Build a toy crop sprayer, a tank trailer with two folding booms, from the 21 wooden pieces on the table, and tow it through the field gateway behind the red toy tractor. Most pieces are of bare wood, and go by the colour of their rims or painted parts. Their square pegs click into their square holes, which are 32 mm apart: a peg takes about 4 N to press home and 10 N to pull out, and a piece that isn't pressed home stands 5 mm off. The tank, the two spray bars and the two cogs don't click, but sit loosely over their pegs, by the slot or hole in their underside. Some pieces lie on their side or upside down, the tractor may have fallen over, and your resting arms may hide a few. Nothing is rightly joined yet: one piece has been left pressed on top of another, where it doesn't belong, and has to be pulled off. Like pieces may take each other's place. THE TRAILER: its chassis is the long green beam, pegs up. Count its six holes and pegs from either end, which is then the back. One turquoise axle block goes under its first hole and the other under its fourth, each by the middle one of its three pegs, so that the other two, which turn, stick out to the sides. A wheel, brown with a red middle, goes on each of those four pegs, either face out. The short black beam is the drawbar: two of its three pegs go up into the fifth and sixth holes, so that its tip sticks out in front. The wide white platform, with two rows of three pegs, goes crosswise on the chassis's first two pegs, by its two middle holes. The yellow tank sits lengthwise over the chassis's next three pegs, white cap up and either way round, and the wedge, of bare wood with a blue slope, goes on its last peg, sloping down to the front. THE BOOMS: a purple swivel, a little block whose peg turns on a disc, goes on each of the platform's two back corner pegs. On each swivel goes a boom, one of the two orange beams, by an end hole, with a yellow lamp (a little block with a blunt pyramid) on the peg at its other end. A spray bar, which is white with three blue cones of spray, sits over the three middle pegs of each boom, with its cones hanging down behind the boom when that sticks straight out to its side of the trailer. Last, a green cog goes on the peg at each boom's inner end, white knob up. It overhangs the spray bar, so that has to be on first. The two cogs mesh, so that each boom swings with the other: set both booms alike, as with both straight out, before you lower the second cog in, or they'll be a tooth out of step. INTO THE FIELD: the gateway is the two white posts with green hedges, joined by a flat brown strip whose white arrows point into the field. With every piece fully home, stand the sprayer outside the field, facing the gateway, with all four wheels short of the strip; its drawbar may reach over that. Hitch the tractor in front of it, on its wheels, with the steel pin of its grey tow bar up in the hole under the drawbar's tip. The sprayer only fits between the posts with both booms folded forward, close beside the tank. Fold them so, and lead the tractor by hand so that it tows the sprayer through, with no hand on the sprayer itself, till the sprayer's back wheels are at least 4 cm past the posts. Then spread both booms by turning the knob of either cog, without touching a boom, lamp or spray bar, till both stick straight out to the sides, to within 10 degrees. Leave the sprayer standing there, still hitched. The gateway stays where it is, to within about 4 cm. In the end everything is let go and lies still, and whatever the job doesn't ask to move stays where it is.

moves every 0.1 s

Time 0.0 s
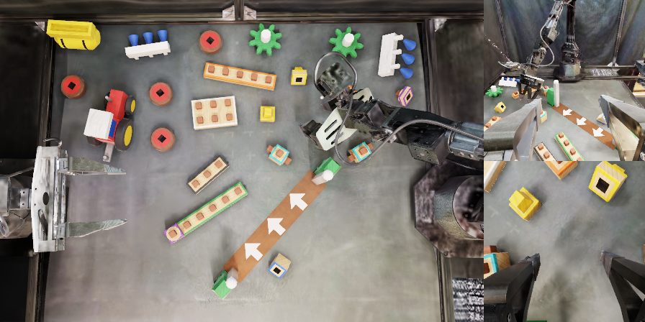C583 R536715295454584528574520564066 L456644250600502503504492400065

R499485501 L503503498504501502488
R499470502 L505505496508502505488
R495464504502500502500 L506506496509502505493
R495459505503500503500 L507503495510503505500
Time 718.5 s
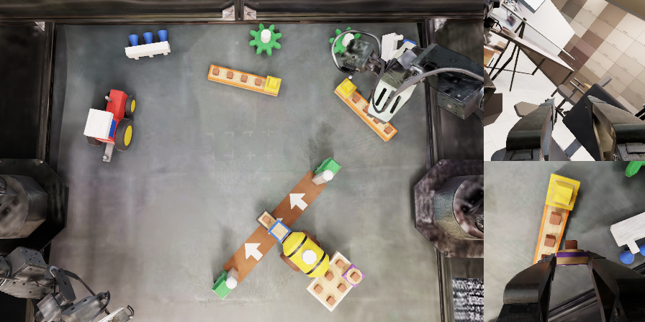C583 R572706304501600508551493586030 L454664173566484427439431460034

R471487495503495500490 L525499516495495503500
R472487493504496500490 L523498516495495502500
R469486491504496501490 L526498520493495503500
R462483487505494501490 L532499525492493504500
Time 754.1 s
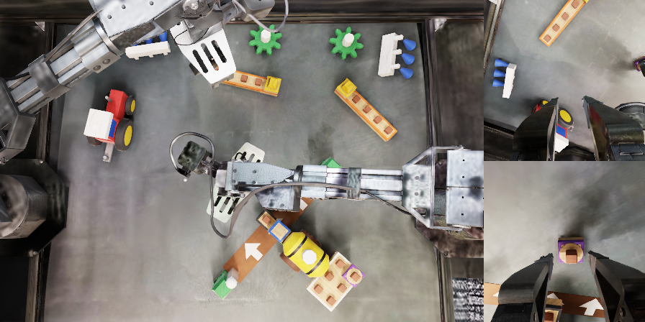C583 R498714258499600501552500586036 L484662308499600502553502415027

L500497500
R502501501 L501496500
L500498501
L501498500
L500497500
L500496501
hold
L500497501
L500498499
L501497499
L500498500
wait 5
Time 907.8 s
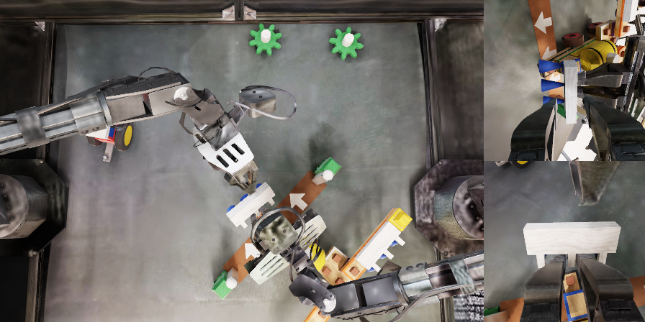C583 R505691246452564560579501562008 L503677257543574448552433447029

R499497498 L503490500500500497500
R500498500 L503489499500501497500
R500497500 L503489499500501497500
R499497499 L503490499500501497500
R500497500 L503489500501500497500
R500497499 L504489499501500496500
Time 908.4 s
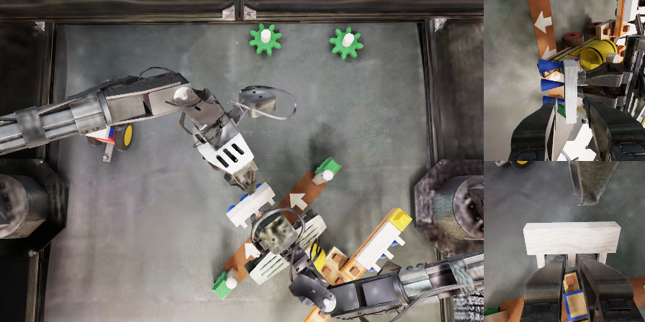C583 R505691246452564560579501562008 L503677257543574448552433447029

R500497498 L503489498500501497500
R499497500 L502490499
R500497500 L503489498500501497500
R499497499 L503490500500500497500
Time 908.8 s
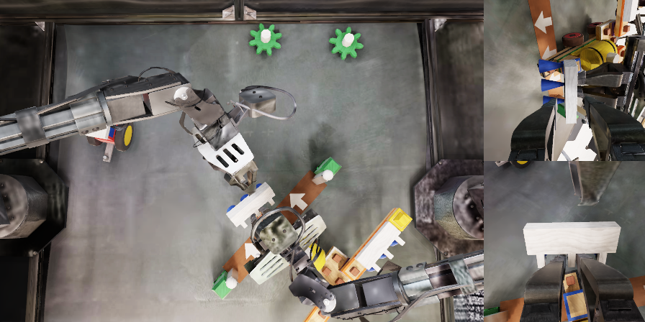C583 R505691246452564560579501562008 L503677257543574448552433447029

R500497499 L503490499500501497500
R499497500 L503489499501501496500
R500498499 L504489500501500497500
R499497499 L503488500500500497500
R500498500 L503490499500501497500
R500497500 L503490500500501497500
R499497499 L503488499501501497500
R499497499 L503490499501501497500
R499497500 L503490500500500497500
R499497500 L503490499500500497500
R500498500 L504489499501500496500
R500497500 L503489498501501497500
R500498499 L502489498500501497500
R500498499 L501489499
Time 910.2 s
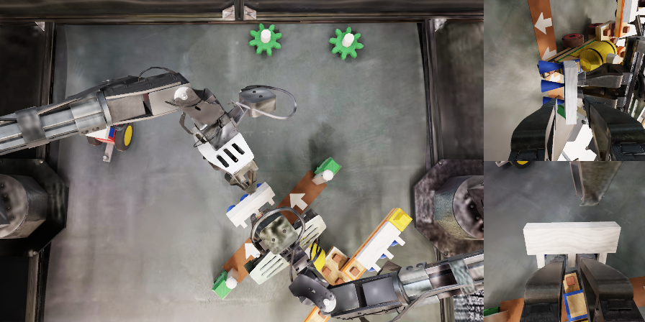C583 R505691246452564560579501562008 L504677257543574448552433447029

R500497499 L503488499500500497500
R499497499 L503489499500501497500
R500497499 L503489500501500497500
R498483497499500500493 L492488501
R497467494499501501493 L482486502500501497500
R497464493499502502493 L480488503
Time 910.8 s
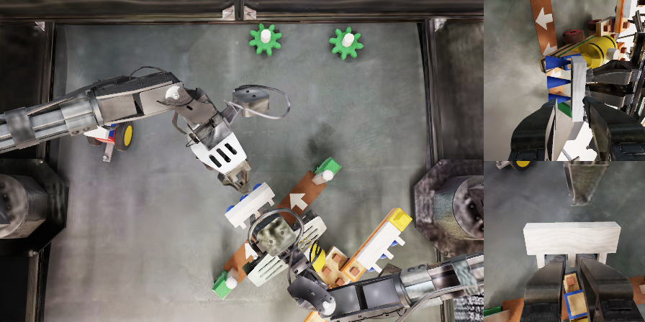C583 R504688246453565560579500562008 L501676257543574448552433447029

R500459491497501502493 L475491502
R503457488496500500493 L470493498500500499500
R504453488496500500493 L467495497
R509459480493500497493 L470496496
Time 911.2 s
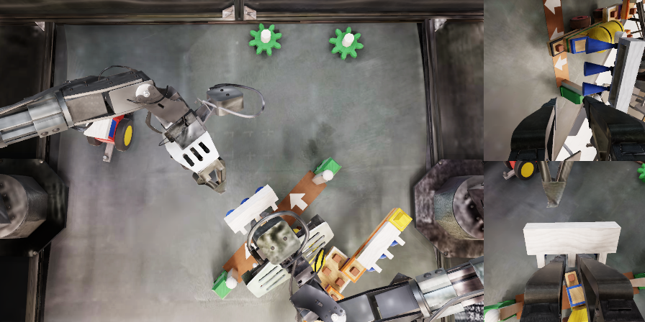C583 R505674243456568559580500560008 L490675257543574448552433447029

R513464471490499494493 L473498497
R514470470490499495493 L478498498
R516483466489498493493 L488496499
R517492462488498491493 L496495499
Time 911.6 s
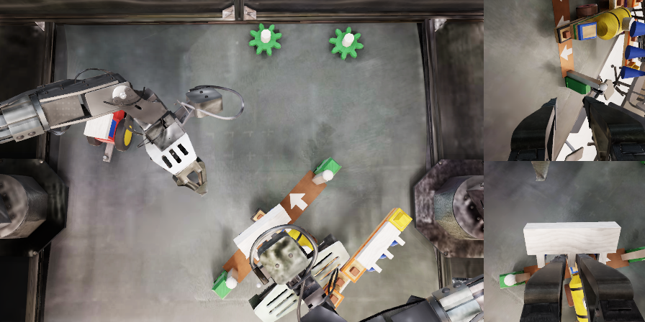C583 R510667233463578551580499560008 L483676257543574448552433447029

R514495464489498492493 L500496500
R515497463489497492493 L500496499
R517501461489496491493 L501495500
R516501463490496491493 L500496500
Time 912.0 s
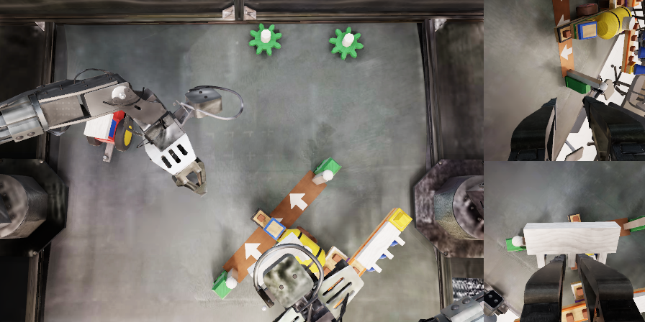C583 R517667221471587539578498562008 L483676257543574448552433447029

R517500462490495491493 L501495500
R519499461490494490493 L501496499
R518498463490494491493 L501496500
R520497463490494491493 L501496500
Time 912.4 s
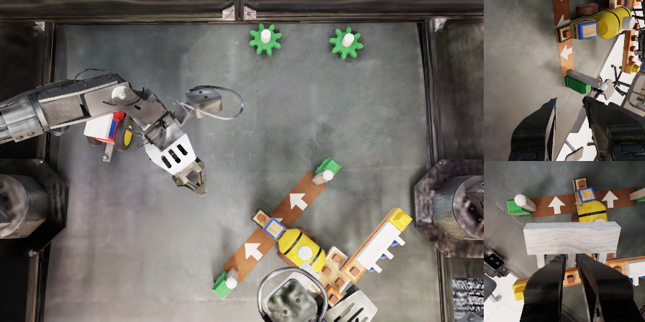C583 R523667209480594527575496566008 L483676257543574448552433447029

R521496461490493491493 L501496499
R519497464491493491493 L500496500
R521503465491493491493 L501496500
R522509465490492490493 L501496499
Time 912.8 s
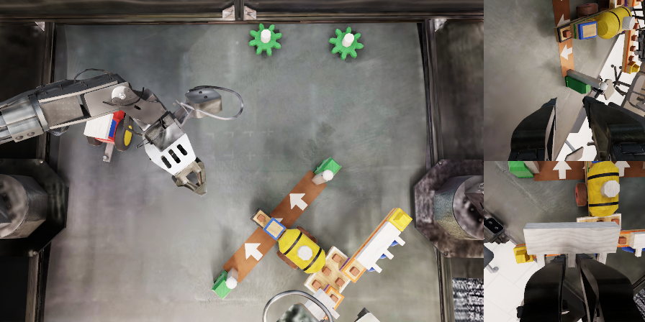C583 R530667198490598516570495571008 L483676257543574448552433447029

R522510467491492491493 L501495500
R519521472493493492493 L500496500
R516527478494494494493 L501495500
R512529482495495496493 L501495500
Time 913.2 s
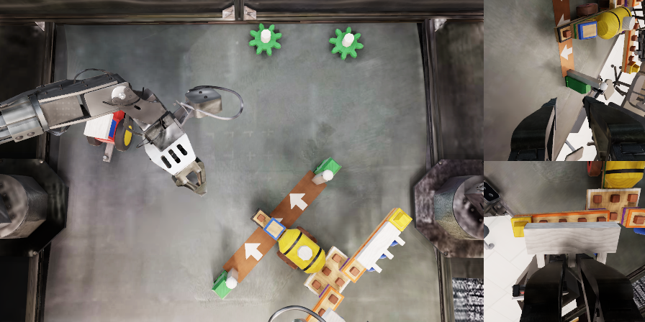C583 R536672191497600508565496576008 L483676257543574448552433447029

R510526485496496497493 L501496499
R508516490498497498493 L501496500
R507513493498498498493 L501495499
R506514494 L500496499
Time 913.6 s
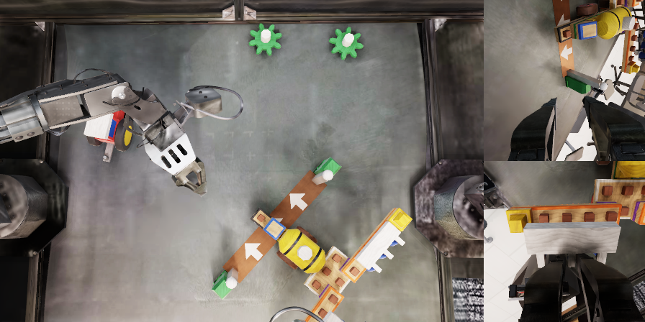C583 R538679188500600504563497577008 L483676257543574448552433447029

R506515494 L501496499
R505513496 L500496500
R505511495 L501496500
R505510496499498499493 L501496500
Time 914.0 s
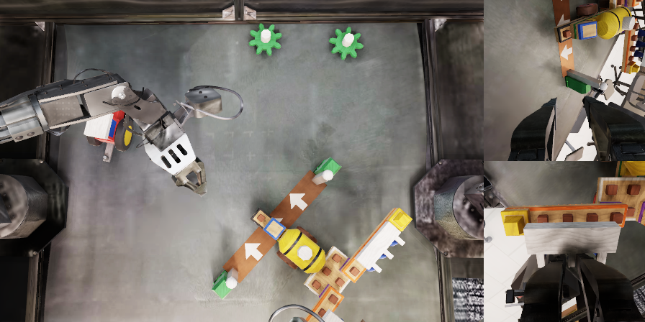C583 R538682187500600504563497577008 L483676257543574448552433447029

R505510495 L501495500
R505510495 L501496501
R504506495 L501496499
R504505496 L501496500
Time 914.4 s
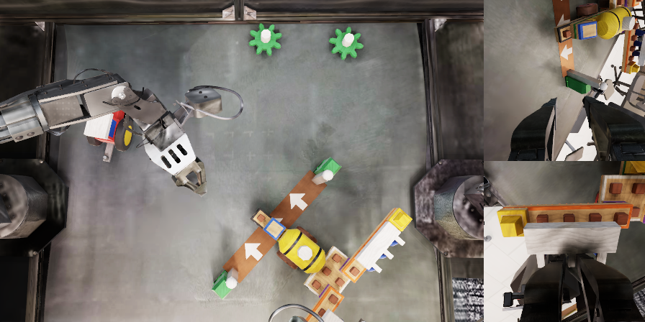C583 R539685187500600503563497578008 L483676257543574448552433447029

R504503497 L501495499
R504501497 L501496500
R504501497 L501496499
R504502497 L501495499
R504502497 L501495499
R503502496 L501496500
R503501497 L501496500
R504502497 L501495499
R504502497 L501496499
R503500497 L501496499
R504501496 L501495500
R504501497 L501496499
R501503499 L501497500
R500505501 L501496499
R497505502498499499493 L501496499
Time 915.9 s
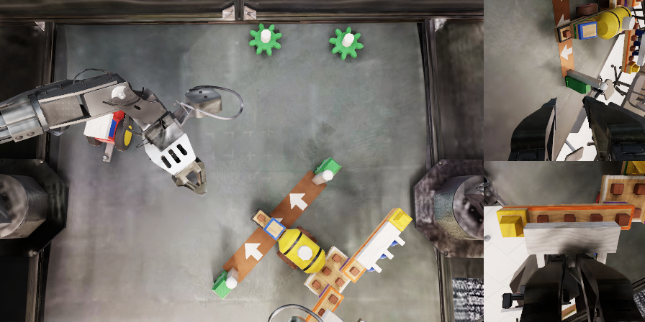C583 R538686187500600503562497579008 L483676257543574448552433447029

R498505502 L501496500
R498506503 L501496499
R499509502 L501496500
R499509501 L501496499
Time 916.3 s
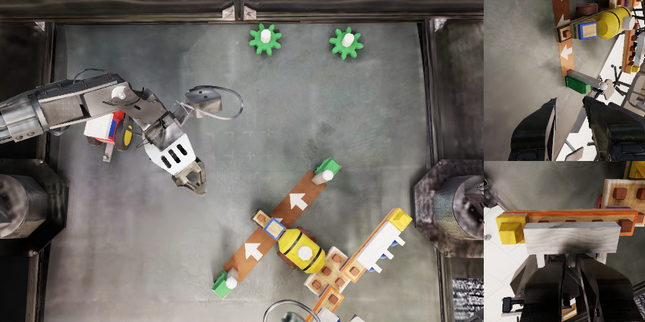C583 R537688187501600502562498579008 L483676257543574448552433447029

R501505500 L501496500
R501503500 L501497499
R502503500 L501497499
R502502500 L501496500
R501502500 L501497499
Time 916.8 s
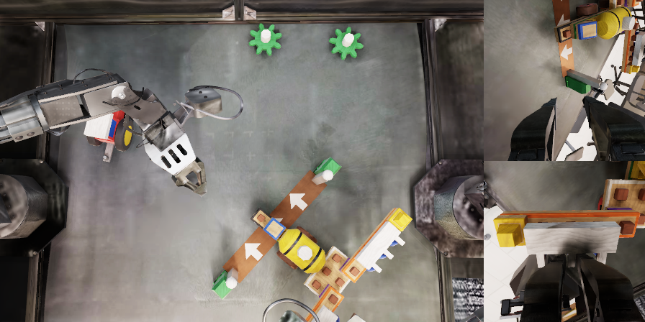C583 R537689187501600502562498579008 L483676257543574448552433447029

L501496499
L501496500
L501496500
L501496500
L501496500
L500497501
L500497500
L501497500
L500497500
L501496499
R497500501 L501496499
R495498501500500502493 L501497500
R496500502 L500498499
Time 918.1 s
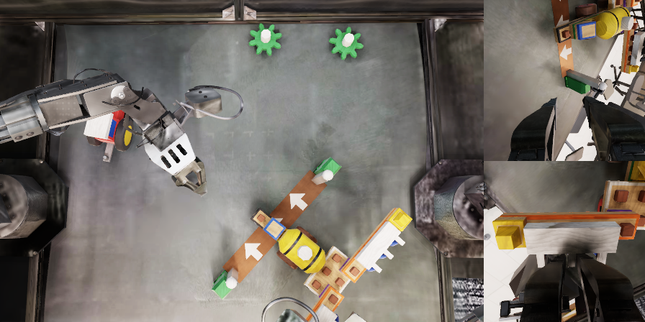C583 R537689188501600502562498579008 L483676257543574448552433447029

R498500501501500501493 L500497499
R499501502 L500498500
R500502502 L501497500
R500503502 L501498500
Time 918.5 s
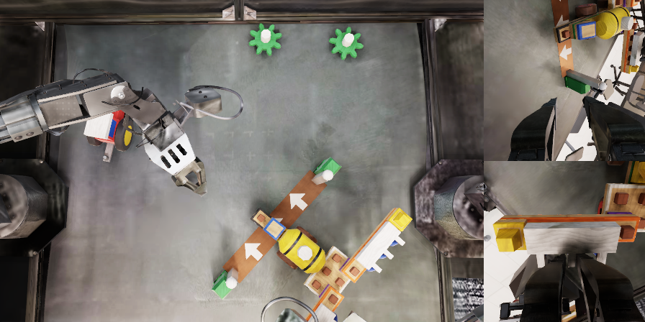C583 R537689188500600502562498579008 L483676257543574448552433447029

R501505501 L501497499
R499504500 L501497500
R499503501 L501497500
L501497500
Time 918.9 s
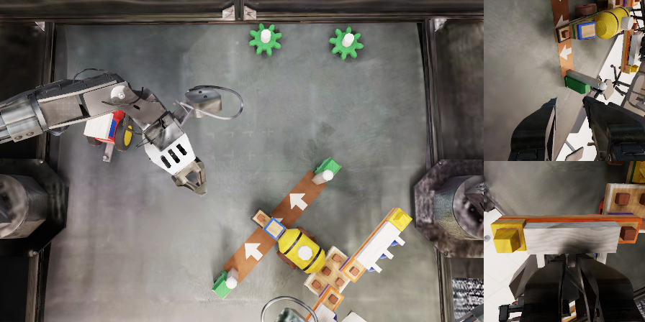C583 R537690188500600502561498579008 L483676257543574448552433447029

L501497500
L500498499
L501497499
L501498501
L500497500
L501497500
L501498500
L501497500
L500497500
L501497500
L500498499
L501497500
L500498499
L501497500
R500501499499501499493 L501497500
R500503499499502499493 L501497500
R500505499 L500498500
R499506500 L500498499
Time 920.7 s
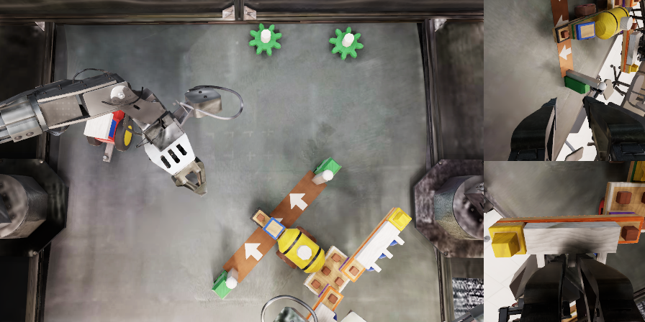C583 R537692188501600502562498578008 L483675257543574448552433447029

R500505500
R499502501 L501497500
R499501501 L501497500
L501498500
L501498500
hold
L501498500
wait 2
L501498500
hold
L500498500
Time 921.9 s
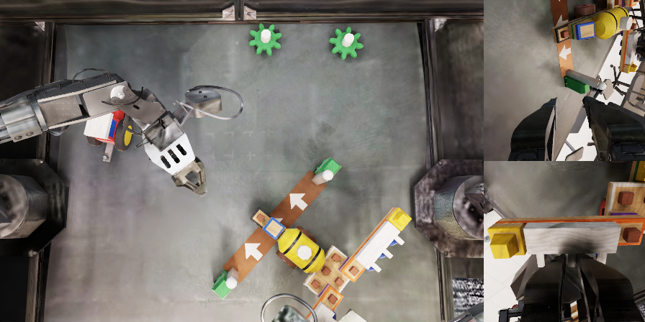C583 R537692188501600501563498578008 L483675257543574448551432447029

L500498500
hold
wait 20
R500500500500500500516 L486500502
R500500499500500500516 L471497504
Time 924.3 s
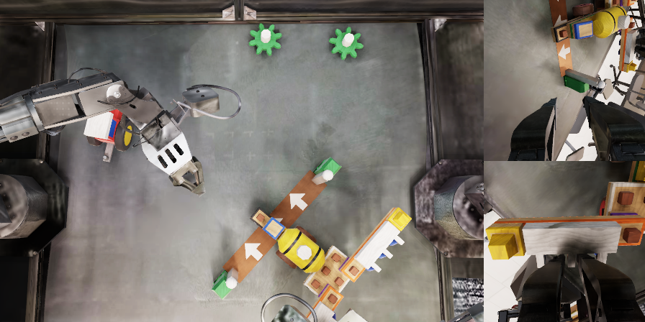C583 R537693188501600502563498578015 L481674257544573448550432447029

R499499500500500500512 L472499503
R498483498 L469501500
R496471500499499501500 L464503497
R494461499498499503500 L460502496
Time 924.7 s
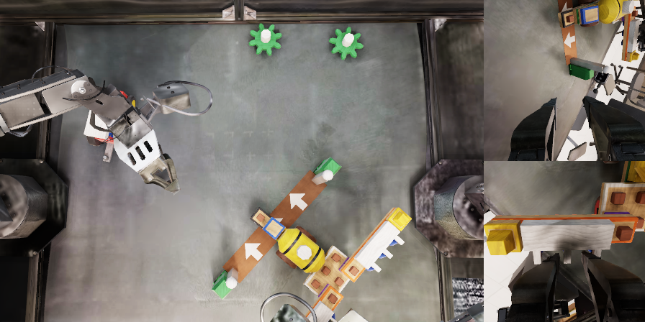C583 R537689189503600503563495577022 L470672258545573449550432446029

R488459507497499503520 L460503496
R483460515497498503520 L460505494
R479461521497498503511 L459506492
R485470514498499503500 L471507493
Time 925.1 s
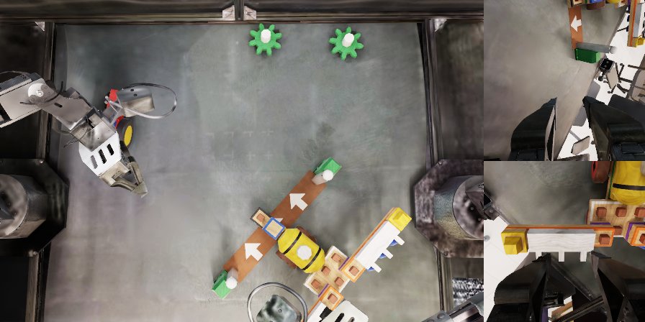C583 R532680196503600502562496578040 L457672257546573449550432446029

R486479517498499503500 L476508493498500503500
R483483523498498503500 L476510492498500503500
R478483530498498503500 L474510491498500502500
R484485522498499503500 L482508494
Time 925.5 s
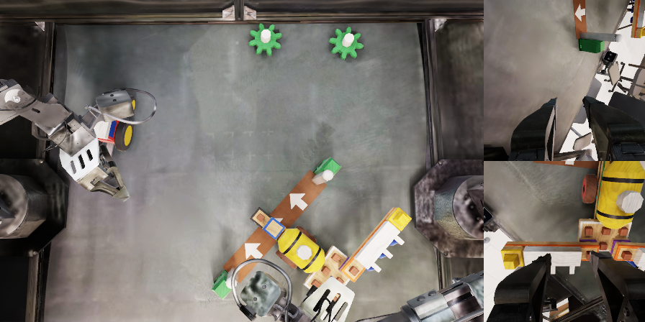C583 R526677205503600502561497579040 L450673255546573449550432446029

R485488522499498503500 L490507495498500502500
R484489524499497503500 L495507497498500503500
R482490532499497503500 L497506498498500503500
R485492523499499502500 L497506497498500503500
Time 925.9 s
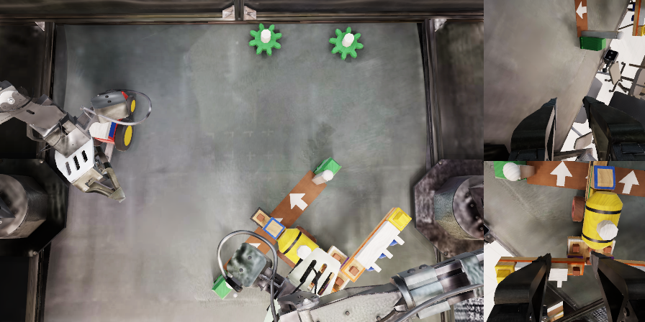C583 R522675215503600501560497580040 L449673255546573450550432446029

R486493524 L498506498498500503500
R487494526499497502500 L497507497497500503500
R485494534499497503500 L498506497498500502500
R487494525499499503500 L498506498498500502500
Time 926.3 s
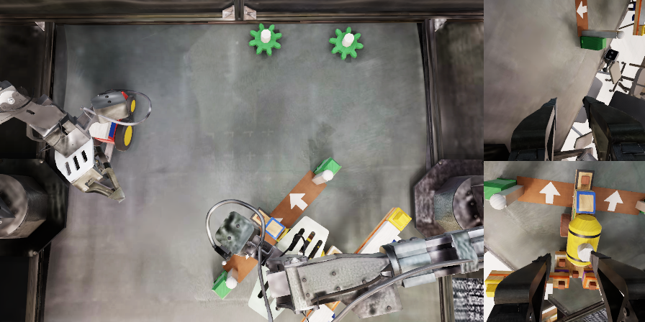C583 R519675224503600501558497582040 L449673255545573450550432446029

R489493526499499503500 L498506498498500502500
R489493528499497503500 L498506497497500502500
R488494535499497502500 L497506497498500502500
R490494527 L498506497497500502500
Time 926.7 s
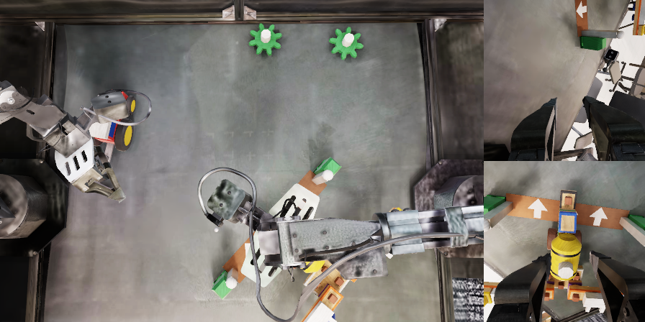C583 R516675238503600501557498582040 L449673255546573450549432446029

R492493525499499503500 L497506497497500503500
R493493528500497503500 L497506497498500503500
R493493534500497503500 L498506497498500503500
R494494526 L498506498497500502500
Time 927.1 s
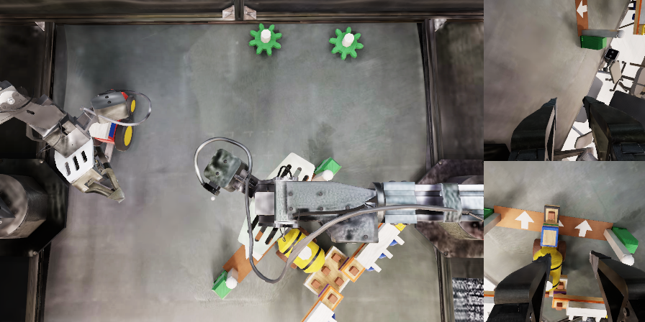C583 R515675247502600500555498583040 L449673255545574450549432446029

R495493527500499503500 L499505498497499502500
R496493529500497503500 L498505498498500502500
R497494536500497502500 L498507497498500503500
R497492528500499503500 L498506497498500503500
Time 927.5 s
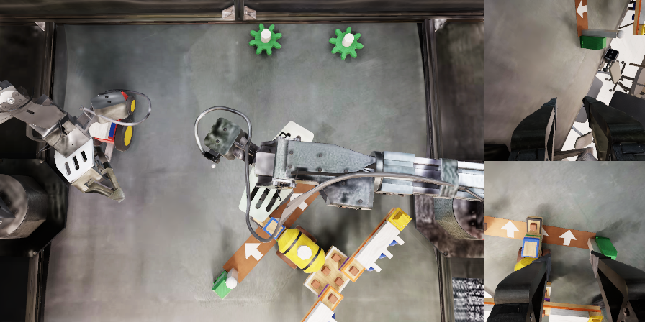C583 R515675260502600500554499584040 L449673255545573450549432446029

R499493527 L498506497498500503500
R500493529500497503500 L498506498498500502500
R501494536500497503500 L498506497497500502500
R499493527500498503500 L498506498497499503500
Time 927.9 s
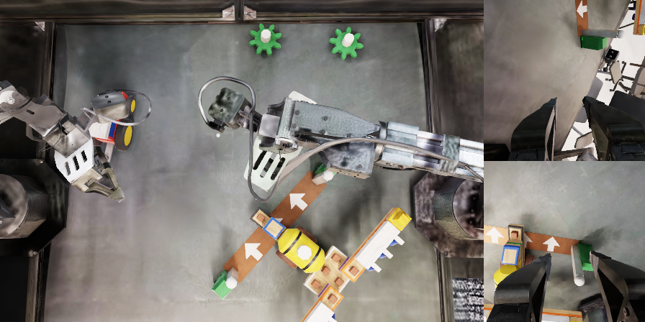C583 R516675270502600500552499585040 L449673255545574450549432446029

R500493527500498503500 L498506497497500503500
R502493529500497503500 L498506497497500502500
R505492535500497503500 L499505498498499502500
R503494527 L498507497498500503500
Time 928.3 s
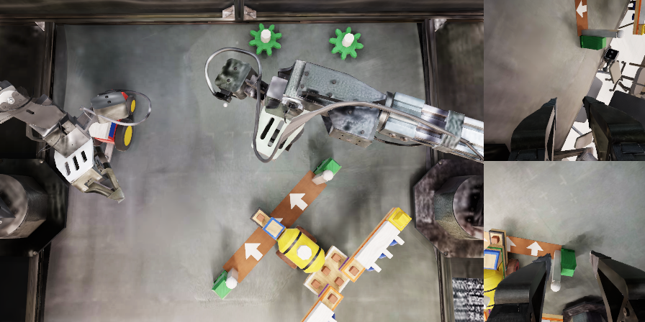C583 R519675281502600500551499586040 L449673255545573449549432446029

R504493526 L498507498498499503500
R506493528501497503500 L498506497498500503500
R509493534501497502500 L497506497497500503500
R506494526 L498506497497500503500
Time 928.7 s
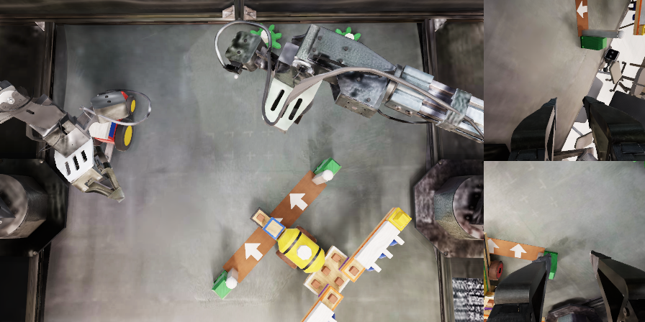C583 R523675292502600500549500587040 L449673255545574450549432446029

R507492527501499503500 L498506496497500502500
R509493528501497503500 L499506497497500502500
R512493533501497503500 L498505497498500502500
R508492526501499503500 L498506498498500502500
